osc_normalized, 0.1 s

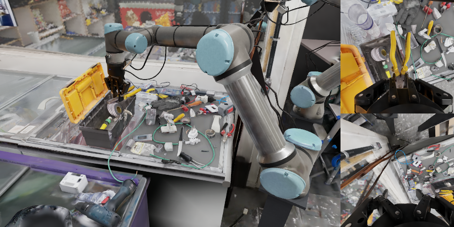R 379 -231 418, 50 0 -87, 2 100 1, 88. L 760 383 174, -1 9 -100, -100 -2 1, 30. Camera 26 1079 708, 46 -71 -53, -84 -54 0

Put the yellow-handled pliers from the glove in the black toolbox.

[0.000, 0.000, 0.000, 0.000, 0.000, 0.000, -1.00, -0.010, 0.086, -0.002, 0.006, 0.000, 0.051, 0.99]
